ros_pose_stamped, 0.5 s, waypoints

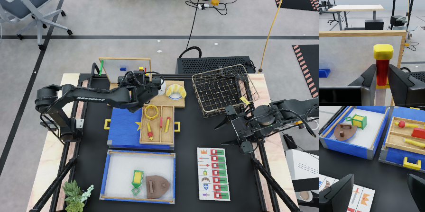R -57 -230 208, -20 80 -56, 97 25 1, 60. L 240 100 221, 98 -4 -21, -4 -100 0, 13. Camera -248 13 910, 42 0 -91, 0 -100 0
right_pose: {position: {x: -0.0566, y: -0.2300, z: 0.2083}, orientation: {x: -0.541, y: -0.699, z: -0.289, w: 0.367}}
right_gripper: {position: 0.0601}
left_pose: {position: {x: 0.2398, y: 0.1004, z: 0.2213}, orientation: {x: 0.779, y: -0.016, z: 0.626, w: 0.015}}
left_gripper: {position: 0.0127}

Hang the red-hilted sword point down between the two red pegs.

right_pose: {position: {x: -0.0566, y: -0.2300, z: 0.2083}, orientation: {x: -0.541, y: -0.700, z: -0.289, w: 0.367}}
right_gripper: {position: 0.0609}
left_pose: {position: {x: 0.2716, y: 0.1008, z: 0.2183}, orientation: {x: 0.779, y: -0.015, z: 0.626, w: 0.015}}
left_gripper: {position: 0.0000}
